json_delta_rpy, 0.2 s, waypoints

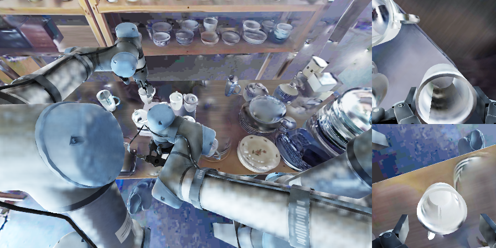R 313 47 111, 0 0 -100, 29 96 0, 85. L 642 170 167, 0 0 -100, 78 63 0, 68. Camera 69 -3 763, 53 -4 -85, -4 -100 2

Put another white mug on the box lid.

{"right": {"position": {"x": 0.0, "y": -0.1, "z": -29.8}}, "left": {"position": {"x": -0.9, "y": 1.0, "z": -21.8}, "rotation": {"roll": -0.1, "pitch": 0.3, "yaw": 0.0}, "grip": 0.31}}
